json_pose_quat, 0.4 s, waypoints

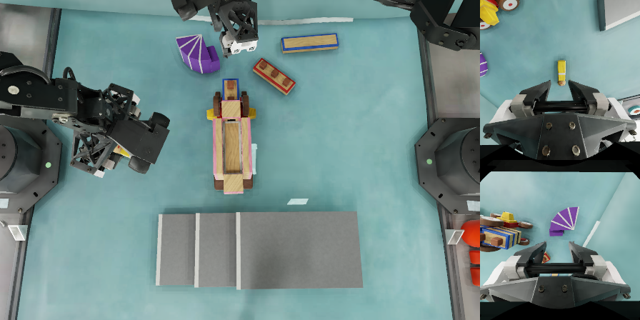R 247 33 84, -8 23 -97, 95 33 0, 55. L 31 224 75, 0 -2 -100, -93 36 -1, 42. Camera -131 8 668, 21 -1 -98, 0 -100 1
{"right": {"position": [0.247, 0.033, 0.084], "rotation": [0.100, -0.576, -0.808, -0.074], "gripper": 0.055}, "left": {"position": [0.031, 0.224, 0.075], "rotation": [0.004, 0.565, -0.825, 0.009], "gripper": 0.042}}

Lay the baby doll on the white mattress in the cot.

{"right": {"position": [0.251, 0.040, 0.067], "rotation": [0.108, -0.575, -0.808, -0.073], "gripper": 0.054}, "left": {"position": [0.030, 0.227, 0.069], "rotation": [-0.001, 0.565, -0.825, 0.000]}}
